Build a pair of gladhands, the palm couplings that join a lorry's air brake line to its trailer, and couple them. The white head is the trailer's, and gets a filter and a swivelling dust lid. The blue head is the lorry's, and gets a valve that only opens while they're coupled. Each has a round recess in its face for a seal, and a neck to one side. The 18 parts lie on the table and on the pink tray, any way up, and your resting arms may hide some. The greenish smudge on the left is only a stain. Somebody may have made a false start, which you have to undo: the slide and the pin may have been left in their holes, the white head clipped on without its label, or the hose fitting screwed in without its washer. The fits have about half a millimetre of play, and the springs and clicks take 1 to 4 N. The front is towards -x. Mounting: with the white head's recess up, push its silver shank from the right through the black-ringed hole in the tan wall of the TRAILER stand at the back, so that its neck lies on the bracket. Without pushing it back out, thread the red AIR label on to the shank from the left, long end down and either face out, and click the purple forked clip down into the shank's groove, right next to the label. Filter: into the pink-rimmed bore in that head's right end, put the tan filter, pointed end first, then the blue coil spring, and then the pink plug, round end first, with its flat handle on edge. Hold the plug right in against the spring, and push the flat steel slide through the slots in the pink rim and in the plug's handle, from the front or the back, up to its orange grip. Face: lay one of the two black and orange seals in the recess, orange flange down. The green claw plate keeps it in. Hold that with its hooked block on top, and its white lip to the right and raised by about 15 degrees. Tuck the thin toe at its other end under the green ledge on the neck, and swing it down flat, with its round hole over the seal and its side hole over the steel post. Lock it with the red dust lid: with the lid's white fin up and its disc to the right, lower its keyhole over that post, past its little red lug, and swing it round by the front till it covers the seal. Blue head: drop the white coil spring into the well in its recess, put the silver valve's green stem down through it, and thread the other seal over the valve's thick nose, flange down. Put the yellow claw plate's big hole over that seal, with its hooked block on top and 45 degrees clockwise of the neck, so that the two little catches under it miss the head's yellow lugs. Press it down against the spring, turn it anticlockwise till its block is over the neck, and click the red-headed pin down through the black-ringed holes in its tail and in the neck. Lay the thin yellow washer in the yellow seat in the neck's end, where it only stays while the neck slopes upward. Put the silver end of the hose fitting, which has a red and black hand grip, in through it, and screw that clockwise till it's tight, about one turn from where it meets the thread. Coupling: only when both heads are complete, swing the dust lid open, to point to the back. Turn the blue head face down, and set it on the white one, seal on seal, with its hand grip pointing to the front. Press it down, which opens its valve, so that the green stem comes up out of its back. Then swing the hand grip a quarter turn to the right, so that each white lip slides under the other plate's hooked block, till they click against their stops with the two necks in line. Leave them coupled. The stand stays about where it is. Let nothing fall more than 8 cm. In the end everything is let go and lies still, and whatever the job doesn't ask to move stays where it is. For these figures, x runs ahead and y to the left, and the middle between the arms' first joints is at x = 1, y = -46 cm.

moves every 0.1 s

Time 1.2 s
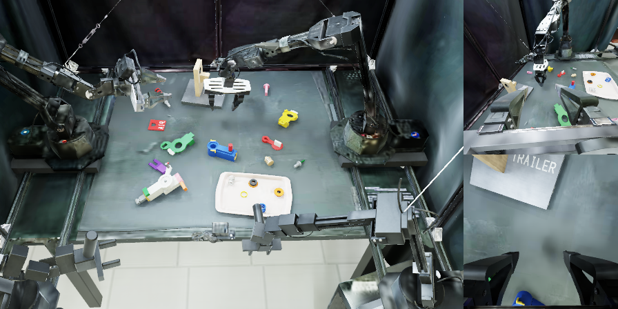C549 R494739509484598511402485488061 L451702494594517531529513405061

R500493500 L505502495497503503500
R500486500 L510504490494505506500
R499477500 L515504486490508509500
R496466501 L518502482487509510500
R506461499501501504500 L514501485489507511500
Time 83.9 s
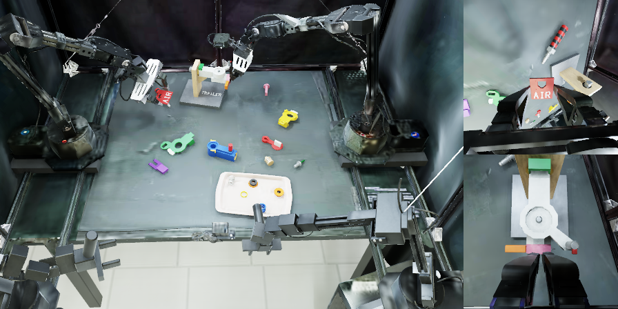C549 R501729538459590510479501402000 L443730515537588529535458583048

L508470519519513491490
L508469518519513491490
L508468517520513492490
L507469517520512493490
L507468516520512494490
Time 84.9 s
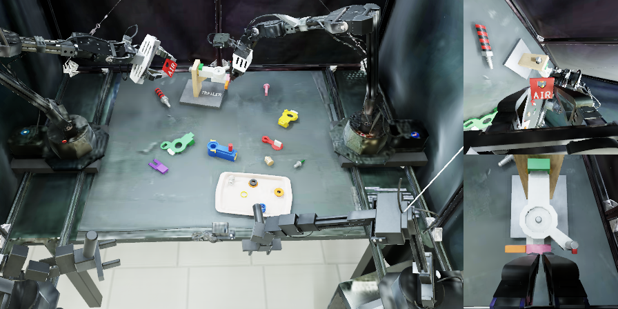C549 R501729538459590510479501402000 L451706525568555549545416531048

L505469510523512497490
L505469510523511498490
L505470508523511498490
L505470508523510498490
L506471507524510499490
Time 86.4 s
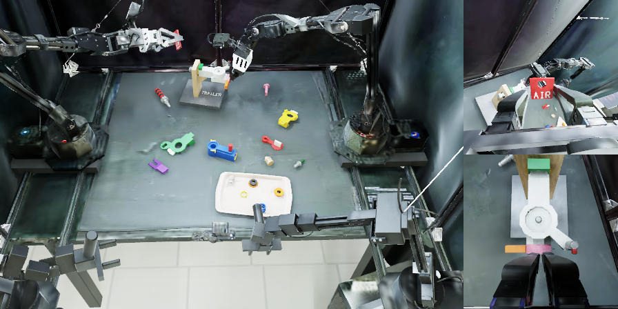C549 R501729538459590510479501402000 L459683528592511537535436432048

L510487508523510502490
L510491510523511502490
L510494510523511502490
L509498512522511502490
L509501513522511503490
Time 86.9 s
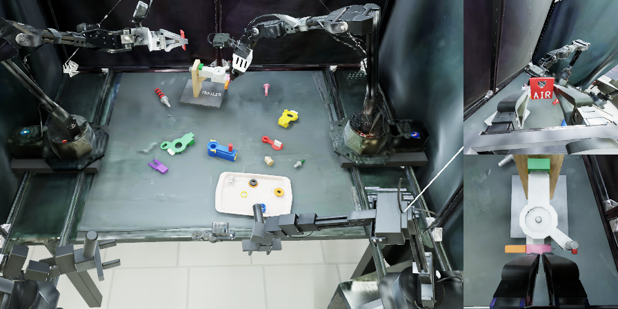C549 R501729538459590510479501402000 L463684530597507524525459412048

L508507515521512503490
L507512517520513502490
L504518520519514501490
L501525521518515501490
L500515517513510500490
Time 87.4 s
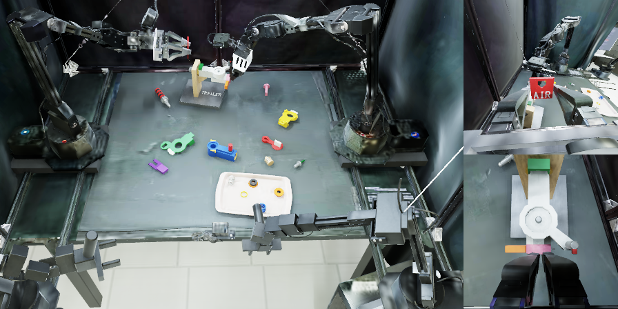C549 R501729538459590510479501402000 L466696535600509503504486401048

L497516516510509499490
L495521517510510498490
L492527520510510497490
L493515517508506497490
L492515514506506497490
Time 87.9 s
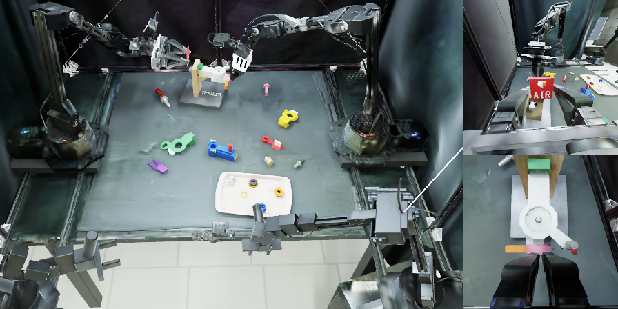C549 R501729538459590510479501402000 L464708539599509490490496401048

L490520515506507496490
L487526517505508496490
L490517515504505496490
L491515513503503496490
L493514511503503496490
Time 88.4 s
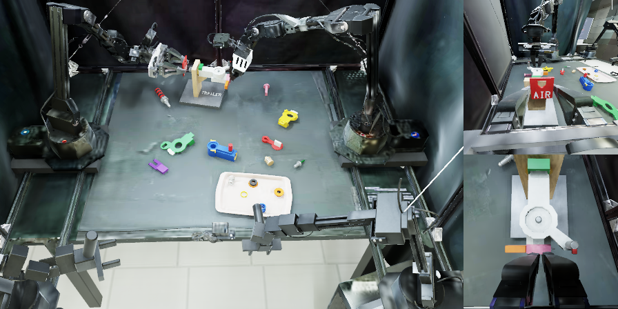C549 R501729538459590510479501402000 L461720543598506480480497402048

L493514511503502496490
L493511512503502496490
L495508511502501496490
L495505510502501497490
L496502508503500497490
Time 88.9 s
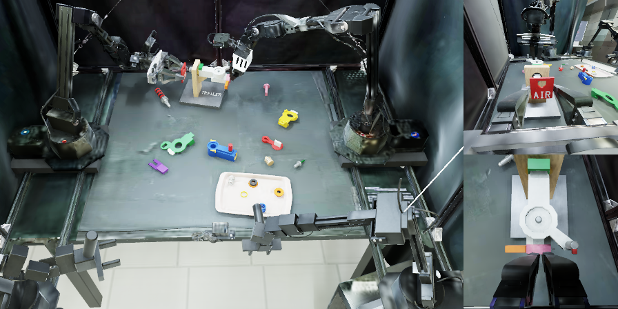C549 R501729538459590510479501402000 L459728544597503476477496403048

L499499508504500497490
L502497507503500497490
L505497506503500497490
L506496505503500497490
L506495505503500497490
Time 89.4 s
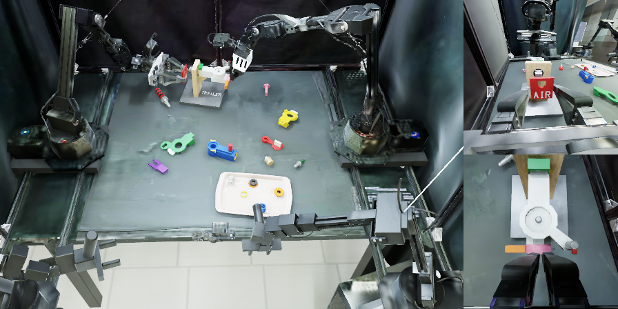C549 R501729538459590510479501402000 L460731545597503476476496403048

L504493505504500498490
L502492505504499498490
L501492505504499498490
L501491505504499498490
L501492505503499498490
L500491505503499498490
L500491505503500498490
L500491505503500498490
L500492505503499498490
L500491505503499497490
L501491506503499497490
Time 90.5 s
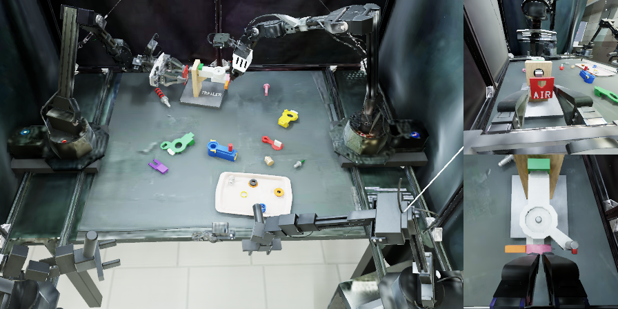C549 R501729538459590510479501402000 L461731545597503476476496403048

L500491505503500498490
L500492505504499498490
L500491505503499498490
L500491505503499498490
L500491505503499498490
L500491505503499498490
L501491504503500498490
L500491505503499498490
L500492504503500498490
L500492505503500498490
L500492504503500498490
L500492504503499498490
L500493504503499498490
L500486508503500498490
L499479511
L500480509503500498490
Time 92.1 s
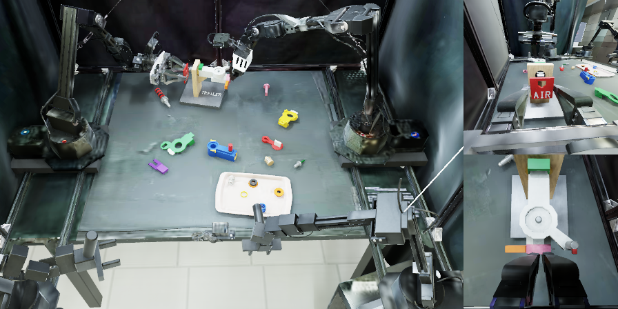C549 R501729538459590510479501402000 L461729546597502476476496403048

L499486506503500498490
L499491504503499498490
L499493503503499498490
L499495503503499499490
L499496502503499499490
L499497501
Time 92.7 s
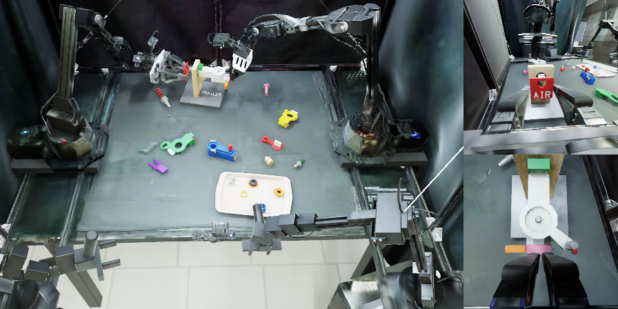C549 R501729538459590510479501402000 L461729546597502476476498403048

L499499500
L499498501
L499497501
L499497502
L499497502
L499497501
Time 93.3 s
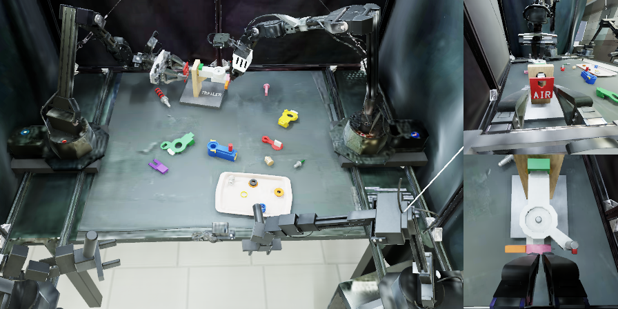C549 R501729538459590510479501402000 L461729546597502476476499403048

L499498500
L499498501
L499498501
L499498501
L500497500
L499498501
L500498501
L500498501
L500498501
L500498501
L500498501
L500498500
L500498501
L500498500
L500498500
L500498500
L500498500
L499498501
L500498500
L500498500
L500498500
L502498500
L505498499
L507499499
L508499498
